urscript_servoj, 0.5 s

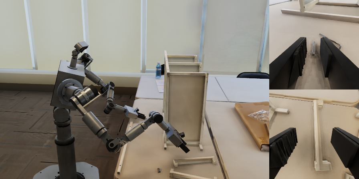R joints 134 -48 -74 -84 33 79 15, 764 -510 111, 66 -7 -74, -11 -99 -1, 60. L joints 22 80 2 -82 11 93 -117, 654 141 14, 90 6 -44, 6 -100 0, 23. Base. Head -20 45. Camera 197 -1844 996, 18 92 -34, 98 -19 0
servoj([2.3463, -0.8329, -1.2993, -1.4622, 0.5711, 1.3808, 0.2705]) # right
rq_move(43) # right
servoj([0.3907, 1.3914, 0.0341, -1.4373, 0.1982, 1.6185, -2.0409]) # left
rq_move(173) # left
set_base([0.000, 0.000, 0.0000])
set_head([-0.3495, 0.7838])

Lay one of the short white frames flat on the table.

servoj([2.3945, -0.8602, -1.3375, -1.2206, 0.5828, 1.1890, 0.1398]) # right
rq_move(133) # right
servoj([0.3175, 1.1678, -0.2150, -1.7623, -0.1460, 1.6271, -1.7766]) # left
rq_move(114) # left
set_base([0.000, 0.000, -0.0010])
